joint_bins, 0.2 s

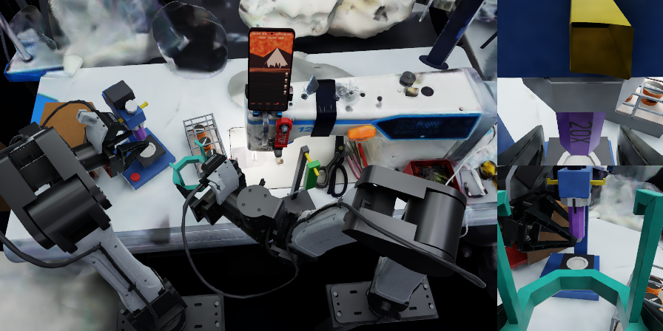R joints 62 98 27 63 17 2, 244 142 147, 71 69 -13, 70 -71 0, 78. L joints 36 112 66 -44 73 89, 363 273 117, 56 -78 -29, -81 -59 3, 49. Camera -105 65 826, 47 -4 -88, -8 -100 0

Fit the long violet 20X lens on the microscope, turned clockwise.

128 128 128 128 128 128 188 128 128 127 128 128 128 131
